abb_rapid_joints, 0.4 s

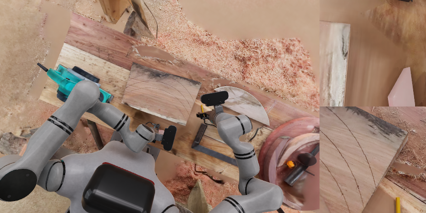R joints 40 82 -118 -89 -116 -92 187, 313 -250 82, 0 0 -100, 57 -82 0, 63. L joints -73 -118 153 89 117 66 -203, 122 -76 34, -12 -21 -97, -98 -12 15, 53. Camera 322 -4 920, -8 -4 -100, 39 -92 0
T_ROB_R: MoveAbsJ [39.6,82.4,-117.9,-89.1,-116.3,-91.5,186.8], vmax, fine, tool0;
T_ROB_R: g_MoveTo 63.4;
T_ROB_L: MoveAbsJ [-73.4,-117.9,153.0,89.1,116.8,66.2,-202.9], vmax, fine, tool0;
T_ROB_L: g_MoveTo 52.7;

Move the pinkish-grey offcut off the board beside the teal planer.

T_ROB_R: g_MoveTo 64.2;
T_ROB_L: MoveAbsJ [-75.5,-117.8,155.7,87.8,115.3,62.5,-203.9], vmax, fine, tool0;
T_ROB_L: g_MoveTo 51.8;
